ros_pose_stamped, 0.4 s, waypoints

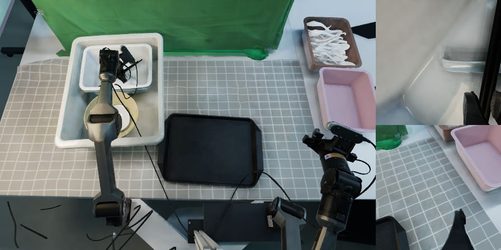R 218 -387 275, 74 -32 -59, -39 -92 0, 53. L 590 369 60, 36 16 -92, -71 -60 -38, 21. Camera -26 43 943, 38 0 -93, 2 -100 1
right_pose: {position: {x: 0.2179, y: -0.3873, z: 0.2754}, orientation: {x: 0.874, y: -0.178, z: 0.442, w: 0.092}}
right_gripper: {position: 0.0534}
left_pose: {position: {x: 0.5901, y: 0.3694, z: 0.0604}, orientation: {x: -0.884, y: 0.424, z: -0.130, w: 0.151}}
left_gripper: {position: 0.0212}

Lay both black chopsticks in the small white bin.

right_pose: {position: {x: 0.2177, y: -0.3873, z: 0.2753}, orientation: {x: 0.874, y: -0.178, z: 0.442, w: 0.093}}
right_gripper: {position: 0.0539}
left_pose: {position: {x: 0.5125, y: 0.3533, z: 0.1728}, orientation: {x: -0.946, y: 0.235, z: -0.203, w: 0.089}}
left_gripper: {position: 0.0217}
